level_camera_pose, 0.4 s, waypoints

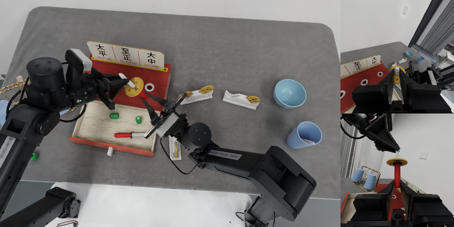R -55 626 310, -74 -23 63, 67 -30 68, 16. L -106 536 312, 77 37 52, 63 -31 -71, 10. Camera 876, 2 92 38, 100 -2 0
R486657327426477563567470568016 L473634328577537552563469429010

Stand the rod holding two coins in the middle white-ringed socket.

R486656327426478563567470568034 L473634328577537552563469429000
